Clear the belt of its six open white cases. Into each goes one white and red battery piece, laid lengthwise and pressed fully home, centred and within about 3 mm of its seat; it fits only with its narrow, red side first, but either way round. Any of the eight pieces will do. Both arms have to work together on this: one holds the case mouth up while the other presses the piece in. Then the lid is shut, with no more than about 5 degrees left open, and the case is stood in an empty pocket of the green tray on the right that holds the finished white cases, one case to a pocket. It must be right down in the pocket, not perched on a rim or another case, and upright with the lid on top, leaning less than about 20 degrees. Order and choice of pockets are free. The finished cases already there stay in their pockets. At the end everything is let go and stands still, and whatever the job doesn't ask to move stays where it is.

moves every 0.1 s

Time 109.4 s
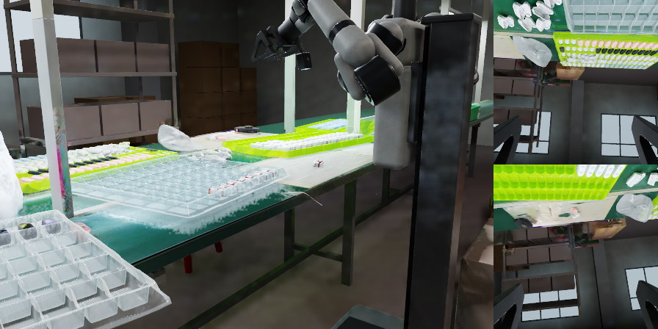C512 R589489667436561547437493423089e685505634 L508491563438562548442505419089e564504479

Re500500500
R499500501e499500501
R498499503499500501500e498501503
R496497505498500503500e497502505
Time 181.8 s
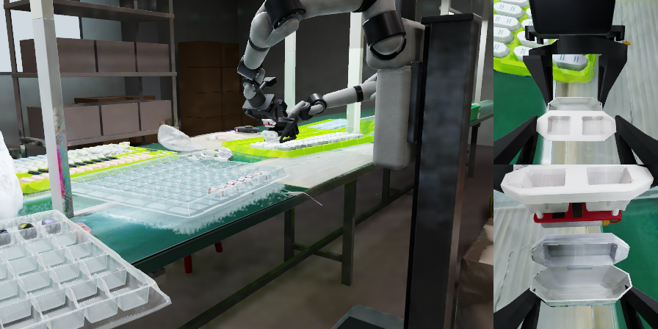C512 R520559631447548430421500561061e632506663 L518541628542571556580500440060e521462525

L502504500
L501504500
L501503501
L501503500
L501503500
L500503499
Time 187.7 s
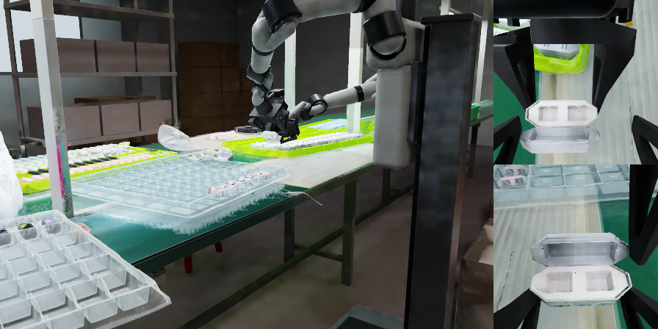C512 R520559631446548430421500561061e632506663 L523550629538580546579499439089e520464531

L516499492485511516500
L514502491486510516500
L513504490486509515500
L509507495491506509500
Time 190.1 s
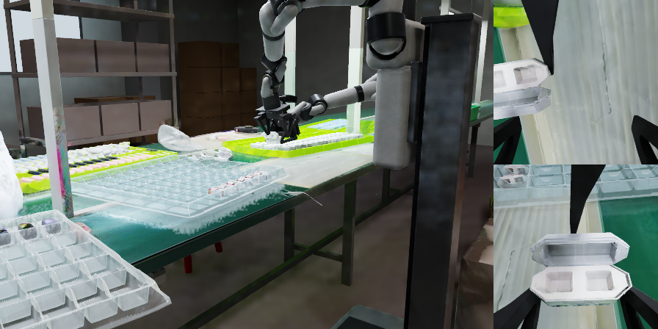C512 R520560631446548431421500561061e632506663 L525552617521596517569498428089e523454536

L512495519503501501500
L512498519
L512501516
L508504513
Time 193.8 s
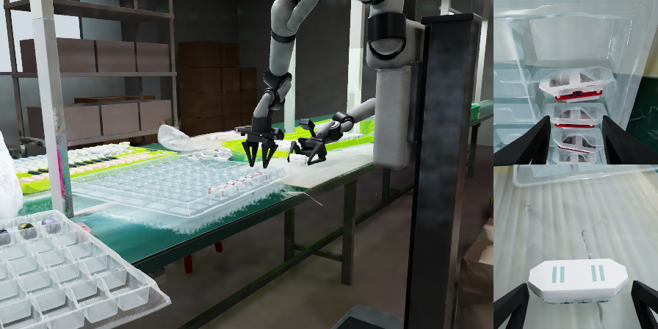C512 R540574611439547436428500569081e646509660 L505567557491599486584500445041e531451514

R499497499514499486500 L499505501500499500507
R499495499519499483500 L499506501500499500505
R497492498519499484500 L500506501
R496491498518499484500 L500507501
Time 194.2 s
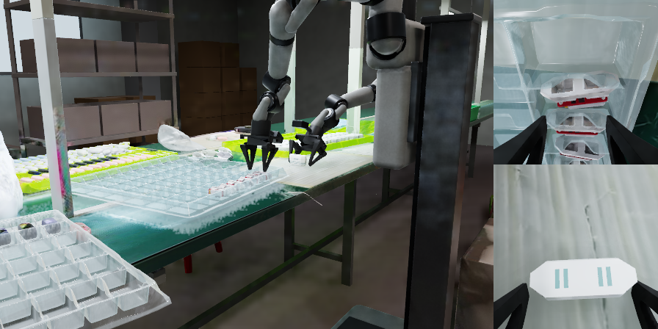C512 R542576612456577454428501570081e637504662 L505570557491599486584500446047e529453515

R494489497518498484500 L500507501
R493488496518498485500 L500505500500499500507
R493486493517498485500 L500503500500499500507
R494490493509498492500 L500504500
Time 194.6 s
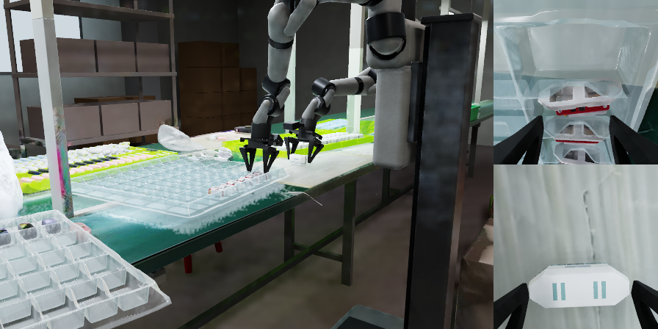C512 R541573612475593474428500569081e622503662 L504572557491599486584500446053e528454516

R494494494502498498500 L500505500
R500499497499499500495 L501507500
R501499498500500500495 L501507500
R501498497499499500492 L500504500
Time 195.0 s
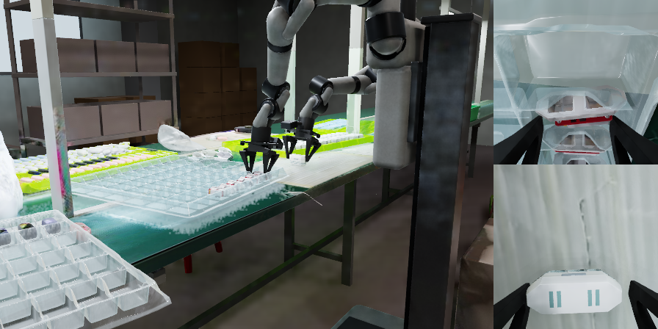C512 R540573612476594476427499569075e619503661 L505574557491599486584500446053e527456517

R501499497499499500492
R501499498499499500492
R500499499500500500492
R500499500500500500492
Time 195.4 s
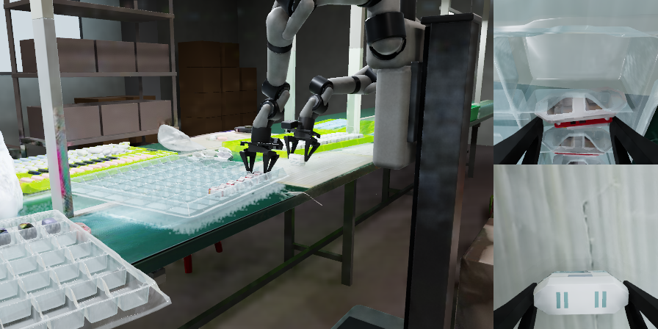C512 R540572611476594475427500568065e619503661 L505574557491599486584500446053e527456517

R500499499500500500492
R500499500500500500495
R500499500500500500495
R500490500500500500506
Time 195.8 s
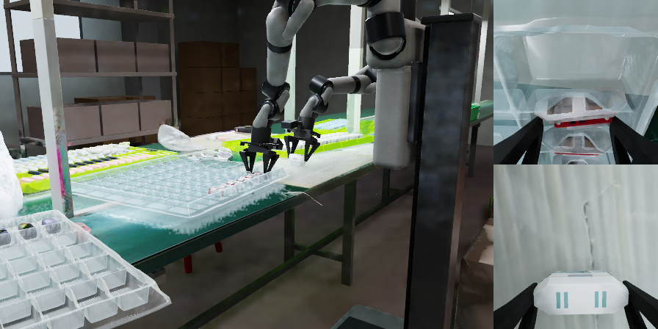C512 R540572611476594475427500568065e619503661 L505574557491599486584500446053e527456517

R500481500
R498470503
R499465508
R500471522
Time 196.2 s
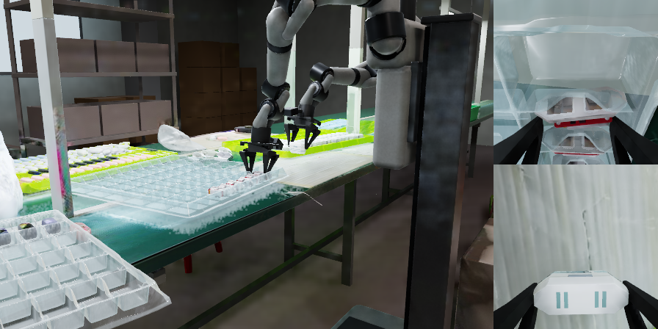C512 R540560611476594474426500568065e620497663 L505574557491599486584500446053e527456517

R501480536e513461511
R501492555501503499500e521458511
R501497567502504500500
R503501571502504499500
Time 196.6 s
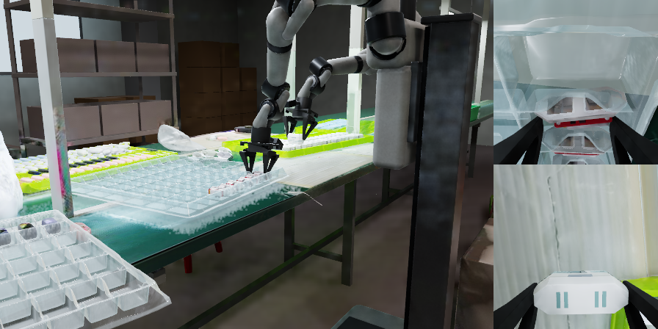C512 R540557627476593473427502569065e626485667 L505574557491599486584500446053e527456517

R502501572502503500500
R500499572502502500500
R502500571502503500500
R502500570502503500500
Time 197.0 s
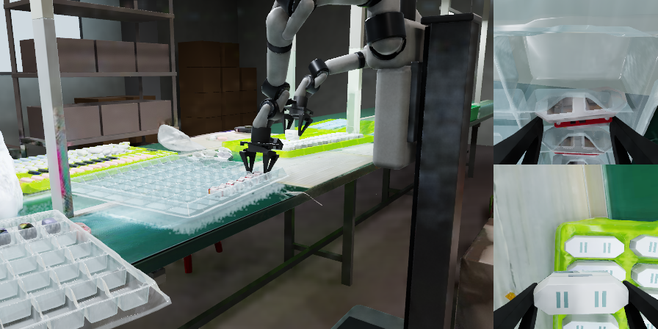C512 R540557657476594475430501571065e633478668 L505574557491599486584500446053e527456517

R503500568
R504502568501502499500
R503502567
R502503565500502500500
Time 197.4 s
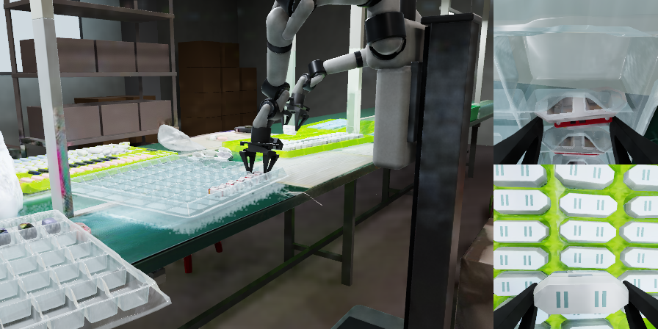C512 R540555685475594477432499573065e632477668 L505574557491599486584500446053e527456517

R501504560499502500500
R502507555
R501508552
R499514534499500499500
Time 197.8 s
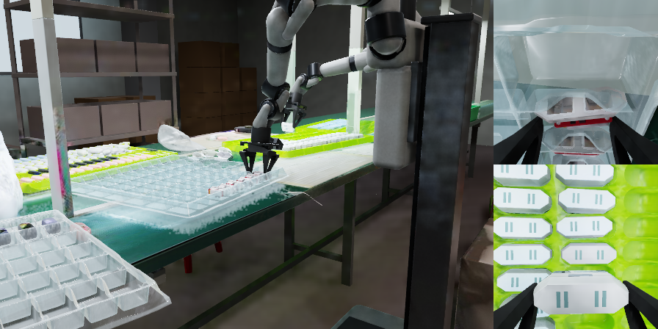C512 R541556709474594478434499575065e625482668 L505574557491599486584500446053e527456517

R499519518
R498516503
R498509498
R500503499
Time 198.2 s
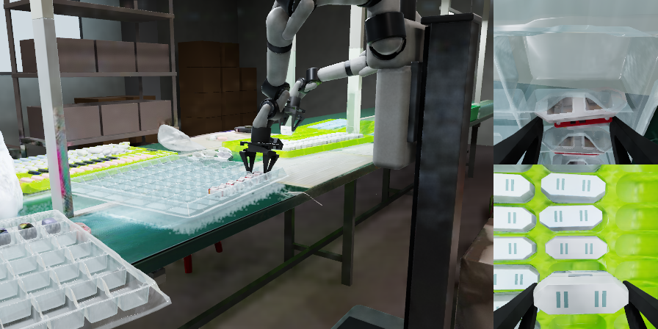C512 R540560712475594477433500574065e620485668 L505574557491599486584500446053e527456517

R501502501
R502502501
hold
R501502499
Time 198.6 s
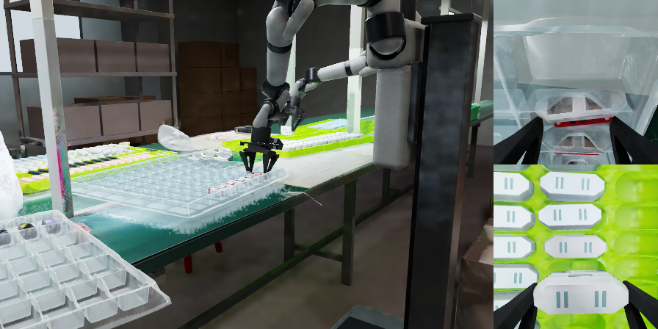C512 R540560712475594477433500574065e620485668 L505574557491599486584500446053e527456517

R501502499
hold
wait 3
R502504500
R503508500
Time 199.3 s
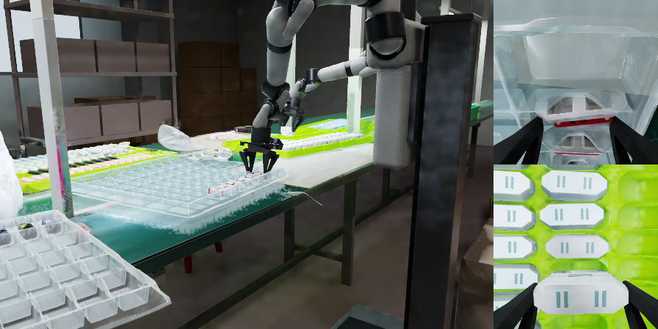C512 R541561711475594477433501574065e620486668 L505574557491599486584500446053e527456517

R502511500 L500500500500500500495
R501512501 L500500500500500500495
R499507501 L503500503
R497502500 L505500506
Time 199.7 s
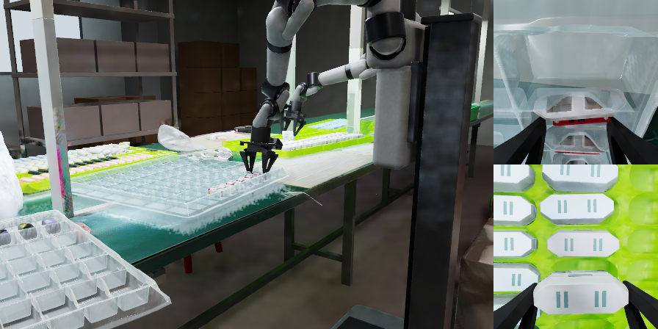C512 R542565711476594476433502574065e620487667 L504574557491598486585500447049e527456517

R497499501 L507500509
R497498501 L509501509
R498498501 L508502507
R498498501 L508502506
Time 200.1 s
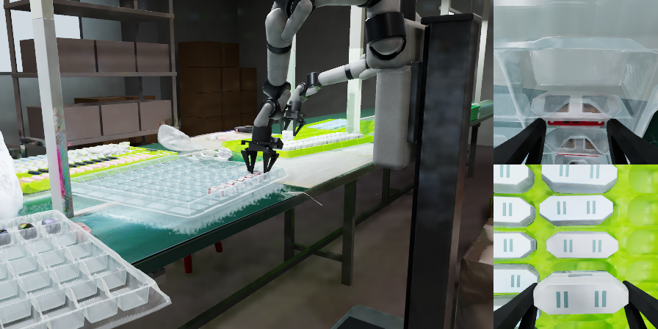C512 R542565711476594476433501574065e620487667 L505574559490598485585501447049e526456518

R498499501 L505501503
L504501502
L503501503501501499506
L503501503501501499506
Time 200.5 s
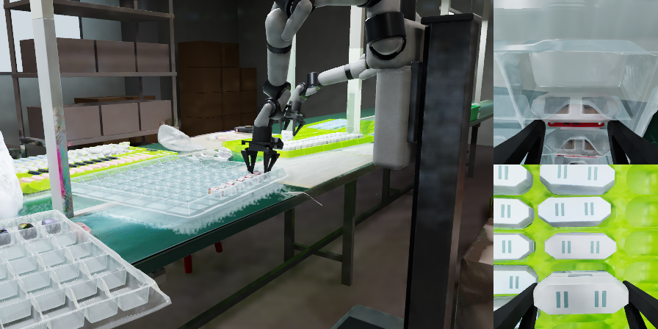C512 R541565711475594477433501574065e620487667 L505574559490598485585501447050e526457518

L502501502
L502501502
L500501499
L498500496
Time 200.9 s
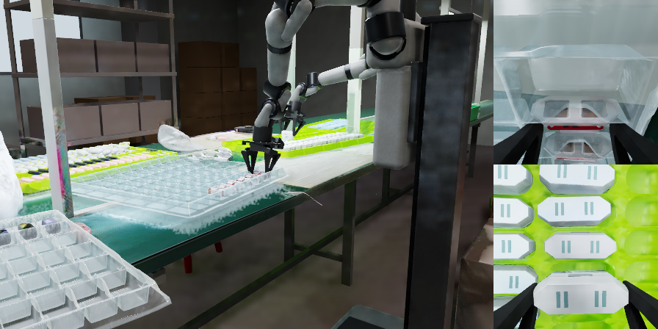C512 R541565712475594477433501574065e620487667 L506574560491599486585500447053e526457518

L496500493
L495499493
L495499491
L495500489
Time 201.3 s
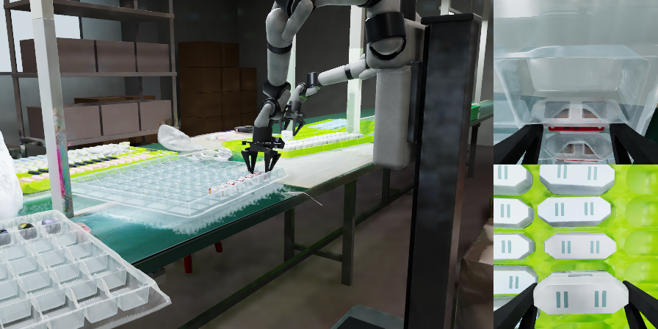C512 R541565712475594477433501574065e620487667 L506574560491599487584500445053e527456518

L495500490
L496499493
L497499495499500500495
L497499495499500500495
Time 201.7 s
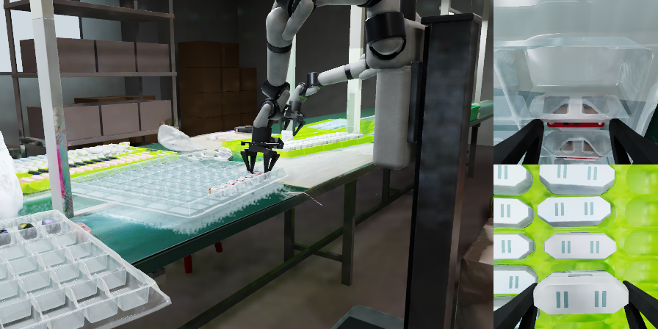C512 R541565712475594477433501574065e620487667 L505574559491599487584500446051e527456517

L497499494498500500492
L497499494498500501492
L498500496499500501492
L499500498500500500492
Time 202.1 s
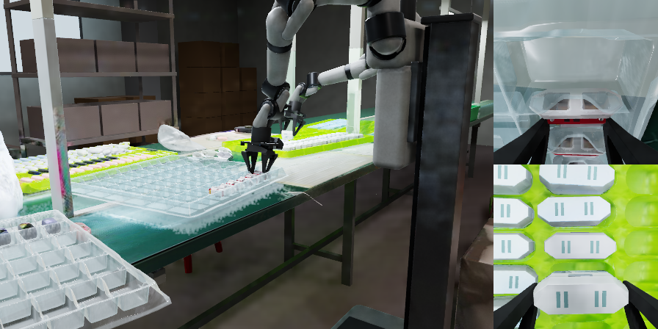C512 R541565712475594477433501574065e620487667 L505574558491599486584500445043e527456517

L499500499500500500495
L499500499500499500495
L500500500500500500506
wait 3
R500503500501501501500 L502500503
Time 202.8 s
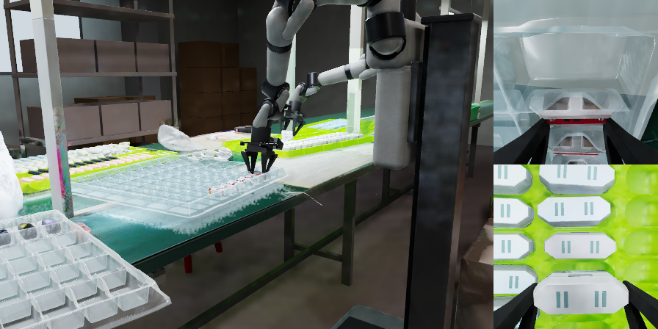C512 R541565712475594477433501574065e620487667 L505574558491599486584500446043e527456517

R500506501 L504500507
R501510500 L506500510
R502513499 L506501510
R501512498 L504500510
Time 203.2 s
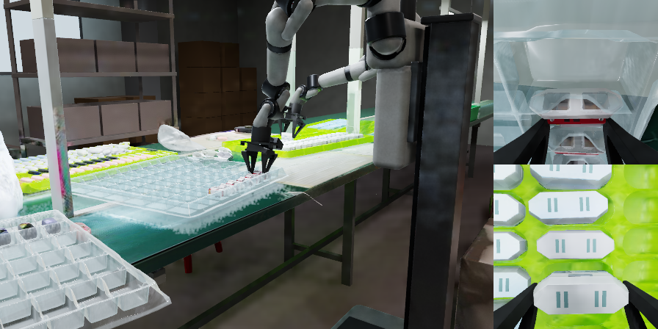C512 R541567712474594478434499575065e619489667 L505574558490598485584500446043e527456518

R500512497 L504500508
R500511499 L504501505
R500512499 L504501505
R500508498 L504501505
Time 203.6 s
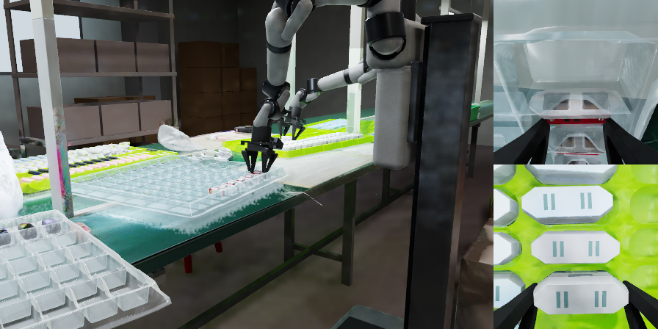C512 R541571712474594478434499575065e618491667 L505574559490598485584500446043e526456518

R500504498 L503501505
R500502498499500499514 L503500504501500500514
R500502498499500499508 L502500503500500500512
R501502498 L501500501500500500508
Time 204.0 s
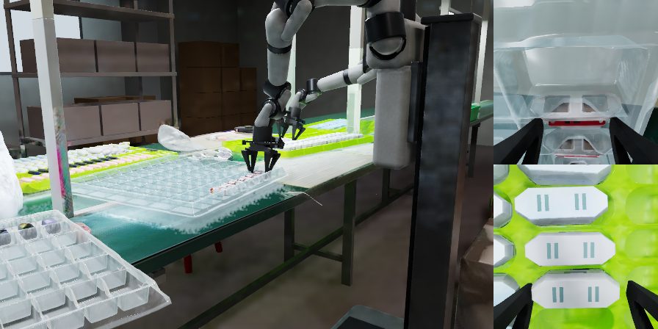C512 R540571713473594479434498575073e617491666 L506574560490599486584501446053e526457518

R502502496
R502495497 L497500496
R503489498 L496500494
R501484499 L496500493
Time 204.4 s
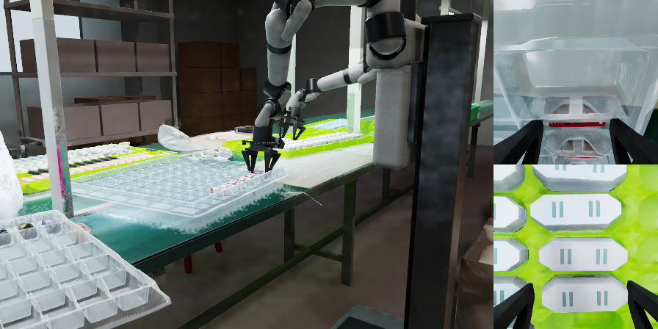C512 R541571711475594476433501574072e618491667 L506574561490599486584500446053e526457519

R501480505 L495500492
R500484506 L494500491
R500492504 L495500489
R500498502501501501495 L497500492
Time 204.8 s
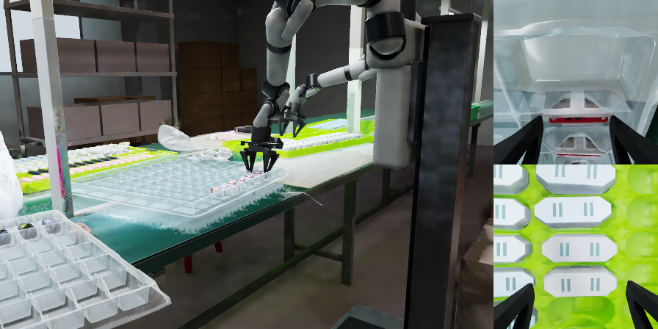C512 R541566711475594477433501574071e619488667 L505574559491599487584501446053e527456517

R500498502500501501495 L497500493
R499498503500501501492 L497500494499500500495
R499498503501501501492 L498500494499500500495
R499499502501501501492 L498499495499500501492
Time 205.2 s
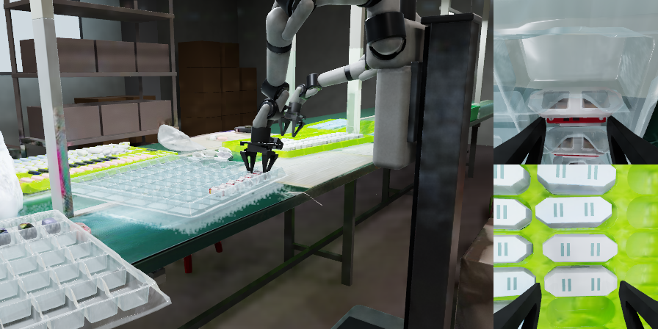C512 R541566711475594477433500574061e620488667 L505574558491599487584500445049e527456517

R499499501500500500492 L498499497499500500492
R499504501500500500492 L499499500500500500492
R499509500500500500492 L499499500500500500492
R498512499500499500492 L499500501500500500492
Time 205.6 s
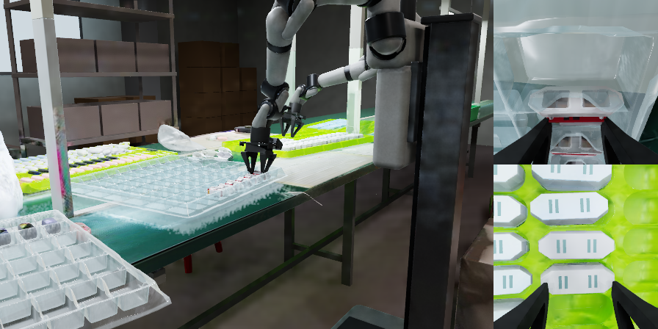C512 R541567712474594477434500575047e619489667 L504574557491599486584499446039e527456517

R498515498500499500493 L500500501500500500495
R499510498 L500500501500500500495
R499507498 L500500502500500500506
R500494498
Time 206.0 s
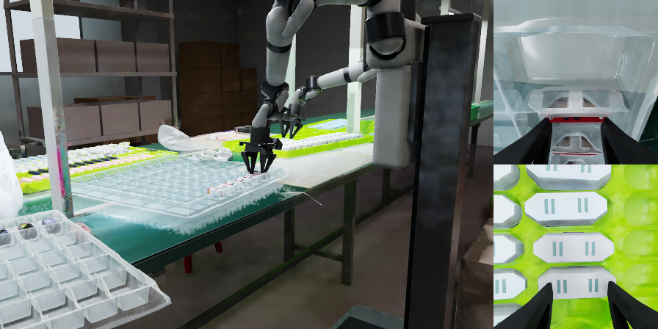C512 R540568712474594477434500575043e618489667 L504574557491599486584500446039e527456517

R500481498
R487481485498508502509
R474483477496517505509
R464493467494521506506
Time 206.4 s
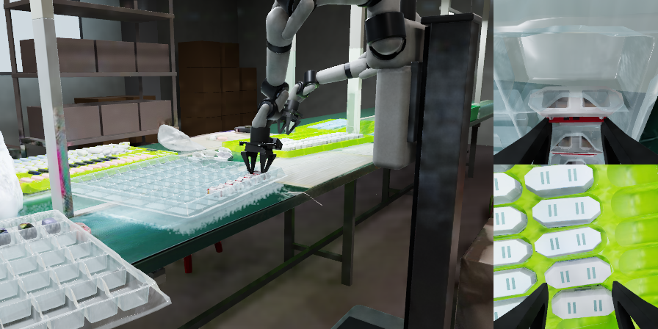C512 R534562706467592478447501585050e621488667 L504574557491599486584500446039e527456517

R463499463493523506500
R462501461493524507500
R460503457492523507500
R460502459492523507500
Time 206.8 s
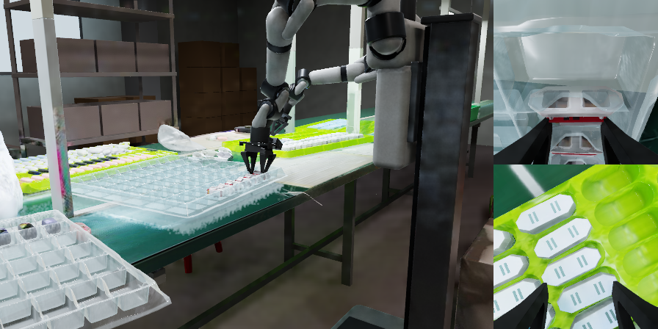C512 R522562694454587484475505597050e619492666 L504574557491599486584500446039e527456517

R460502459492523507500
R460503456492523507500
R461504455491523506500e477543477
R460504454490523507500e473545469
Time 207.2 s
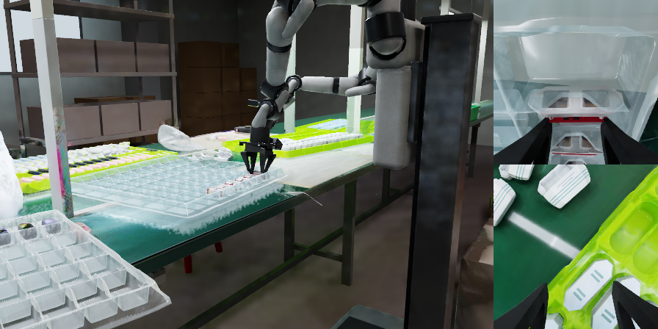C512 R504562678440580496513515598050e610510658 L504574557491599486584500446039e527456517

R460502455491523507500
R460502455491523507500
R459502452490522507500
R459501454490523508500
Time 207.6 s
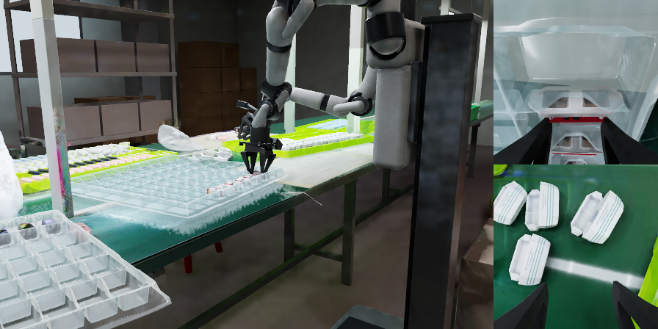C512 R490562665434575510542525588050e597526637 L504574557491599486584500446039e527456517

R459501452489525508500e443523383
R466508455489520507500e459504413
R473510468491515506500e474494445
R488509488496508503500
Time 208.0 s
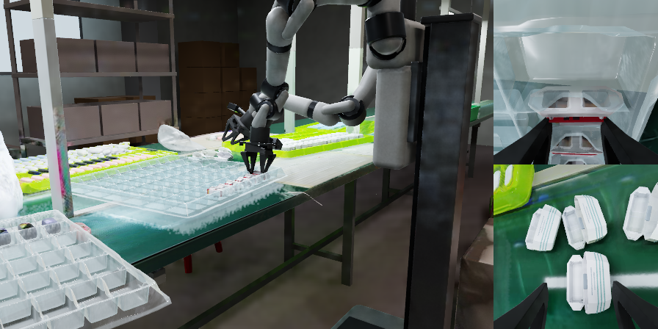C512 R478563652431570518557537574050e583531608 L504574557491599486584500446039e527456517

R499508495498503500500
R501503501
R501501502
R501500503
R501500503
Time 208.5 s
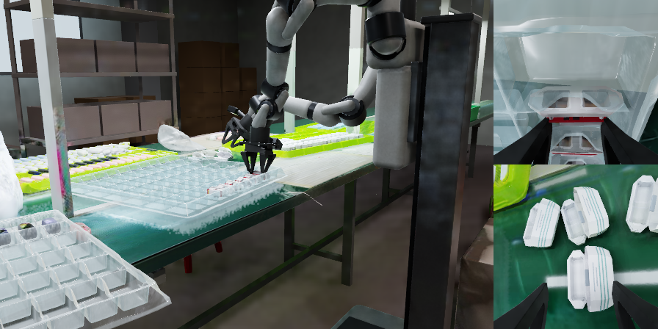C512 R478565650432571518558538572050e583531606 L504574557491599486584500446039e527456517

hold
hold
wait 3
R500511504500499500500 L500497500500500500490
R501521508500498500500 L500494500
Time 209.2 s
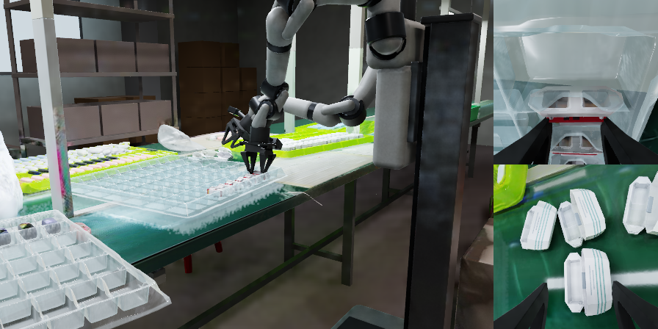C512 R478567651432571518559538571050e583531606 L504574557491599486584500446039e527455517

R500523506 L501483500
R499516504e498498499 L501474499
R496510500e496497495 L504471507500504500490
R497508498 L507475513500508500490
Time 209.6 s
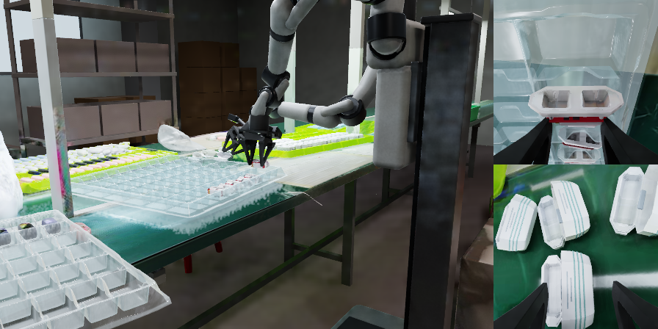C512 R478573654432571519559536572050e583530607 L504566558491599486583500445039e530450515

R498508495 L514485529500516500490
R500505498 L518495541500522500490
R500501499500499500460 L524501550500526499490
R500500499500499500460 L525501549500526499490
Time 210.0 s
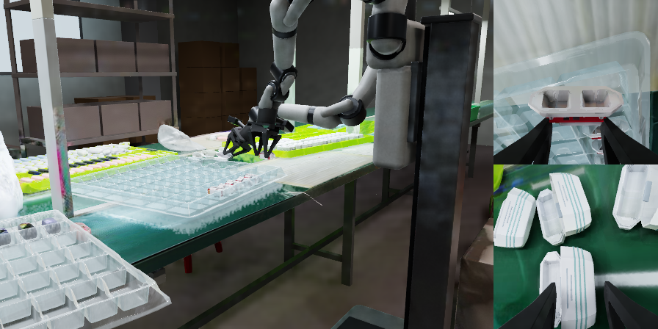C512 R478575653432571519558537572037e583531607 L508562572487598489567501426038e529448521

R499500499500499500463 L522502546500524500490
R499500499500500500477 L520503543500523500490
R500500499500500500477 L516510532499517499490e491512523
R500500500500500500477 L510515523499511499490e491516518
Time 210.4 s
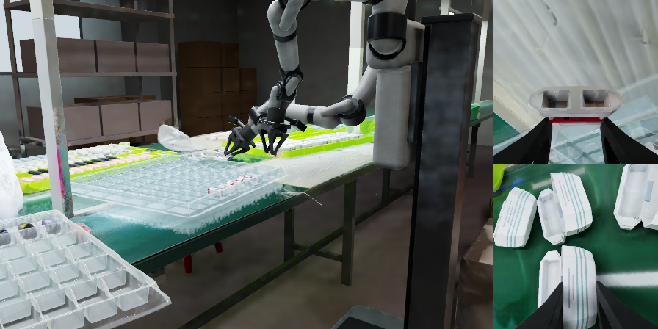C512 R478575653432571518558537572024e583531607 L515563589483598494542501409038e526450532

R500494500 L507525509499505499490
R500486500e496498493 L507530500499503499490
R500474500e494496491 L505525499
R497464498 L503519497
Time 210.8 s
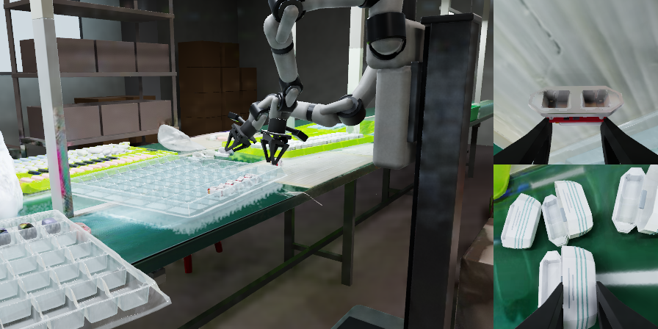C512 R479569653432571518558537573024e582530605 L517572592484599495537501407038e523457537

R503464493500497501490 L501510498
R510469490500494501490 L501505498
R525483481499488500490 L501503498500500500538
R537497473499483499490 L501502498500500500538
